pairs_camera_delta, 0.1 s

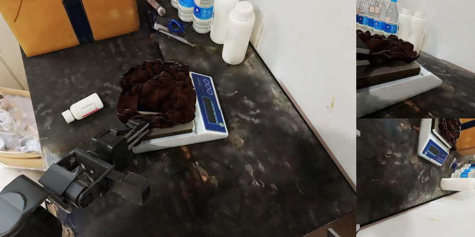R 319 184 594, -28 -39 88, 94 -30 16, 107. L -84 21 716, 54 -49 68, -1 81 59, 10. Camera 742, 0 -49 -87

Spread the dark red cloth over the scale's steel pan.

L: position x=+0 y=+1 z=+0 rotation rx=+0.4 ry=+0.0 rz=+0.0 grip=+18
